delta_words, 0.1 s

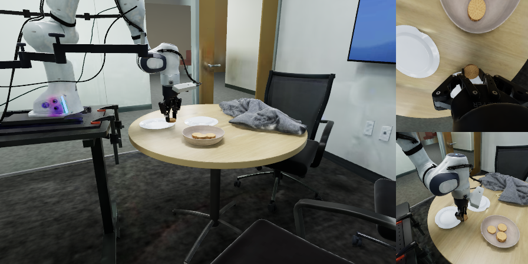R -132 353 1174, -1 100 0, -59 0 -81, 46. Camera 415, 0 34 94, 100 0 0

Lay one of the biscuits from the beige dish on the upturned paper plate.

R left 23 down 7 away 22 ccw 1 close 40
